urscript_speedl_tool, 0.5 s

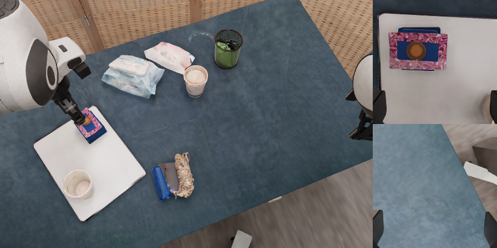R 351 565 293, 0 100 0, -15 0 -99, 85. L -291 667 365, 1 100 0, 66 0 -75, 85. Camera 871, 0 90 44, 100 0 0

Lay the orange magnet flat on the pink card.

speedl(in_tool([0.000, 0.000, 0.000, 0.00, 0.00, 0.00]), a=5) # right
rq_move(0) # right
speedl(in_tool([-0.001, 0.000, 0.000, 0.00, 0.00, 0.00]), a=5) # left
rq_move(0) # left
